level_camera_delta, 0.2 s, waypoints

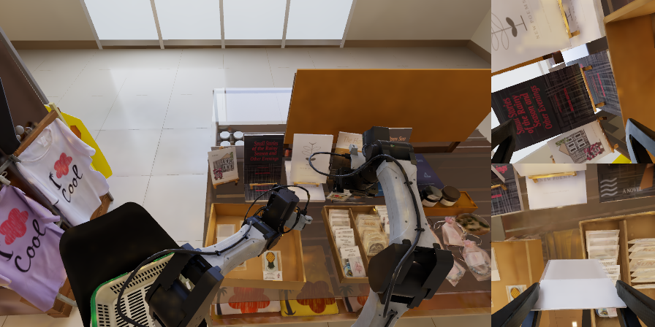R 312 640 471, -11 95 30, 99 14 -8, 61. L 117 714 484, 20 51 84, -30 84 -44, 94. Camera 876, 1 74 67, 100 -2 0

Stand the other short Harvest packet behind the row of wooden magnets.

R545516522501495498493 L460512496462491501501
